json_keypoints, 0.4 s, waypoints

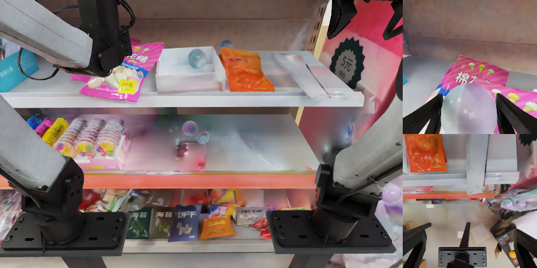R 190 -284 494, 48 1 -88, -1 -100 -2, 98. L 404 237 425, 94 33 -9, 33 -94 0, 59. Camera -249 2 598, 80 -2 -60, -1 -100 1
{"right": {"points": [132.4, -284.7, 599.9, 190.4, -224.6, 495.4, 188.8, -342.6, 493.3]}, "left": {"points": [291.0, 197.0, 436.0, 417.0, 199.4, 425.2, 390.5, 274.3, 425.3]}}

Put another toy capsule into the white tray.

{"right": {"points": [132.4, -284.7, 600.0, 190.4, -224.5, 495.6, 188.9, -342.6, 493.5]}, "left": {"points": [291.7, 142.5, 451.6, 416.9, 143.6, 441.4, 394.3, 214.3, 441.9]}}
